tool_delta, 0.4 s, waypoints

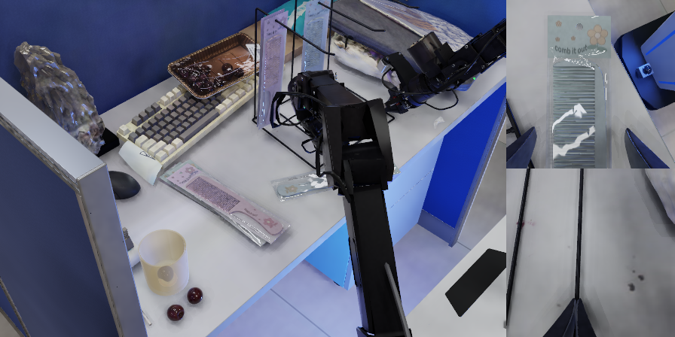R 310 831 1057, -50 78 37, 75 17 64, 4. L 191 822 849, 46 88 12, 30 -3 -95, 77. Camera 843, 0 70 72, 100 0 0

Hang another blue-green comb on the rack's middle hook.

R500500500500500500496 L495499507500499500499
